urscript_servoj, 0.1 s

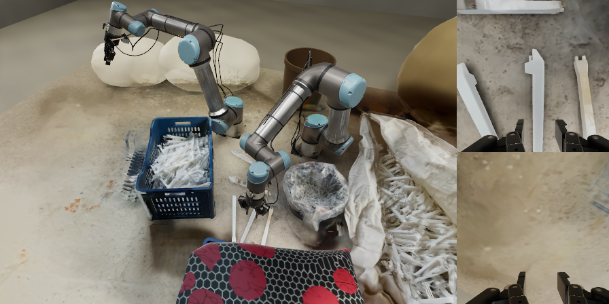R joints -8 -70 66 -107 -69 -55, 122 -984 392, 31 -38 -87, 65 76 -10, 42. L joints 61 -67 101 -124 -90 -26, 580 66 66, -1 0 -100, 5 100 0, 41. Camera 1148 168 1066, -64 -25 -72, -36 93 0
servoj([-0.1481, -1.2193, 1.1540, -1.8672, -1.2018, -0.9658]) # right
rq_move(132) # right
servoj([1.0577, -1.1642, 1.7606, -2.1639, -1.5754, -0.4586]) # left
rq_move(135) # left

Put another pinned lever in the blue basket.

rq_move(134) # right
servoj([1.0589, -1.1552, 1.7640, -2.1764, -1.5755, -0.4577]) # left
rq_move(134) # left
